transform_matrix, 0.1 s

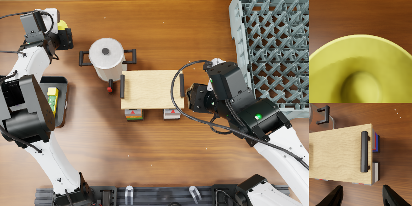R 272 -87 226, 49 34 -80, 1 -92 -38, 44. L 556 364 79, 69 1 -72, 2 -100 0, 73. Camera 33 24 898, 30 0 -95, -1 -100 -1
right matrix: 0.870 0.015 0.493 0.272 -0.176 -0.924 0.339 -0.087 0.460 -0.382 -0.801 0.226; gripper: 0.044
left matrix: 0.722 0.022 0.692 0.556 0.017 -1.000 0.014 0.364 0.692 0.001 -0.722 0.079; gripper: 0.073

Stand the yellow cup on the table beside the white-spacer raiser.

right matrix: 0.870 0.016 0.494 0.272 -0.176 -0.924 0.339 -0.087 0.461 -0.382 -0.801 0.226
left matrix: 0.705 0.108 0.701 0.503 0.080 -0.994 0.074 0.381 0.705 0.004 -0.710 0.106; gripper: 0.062
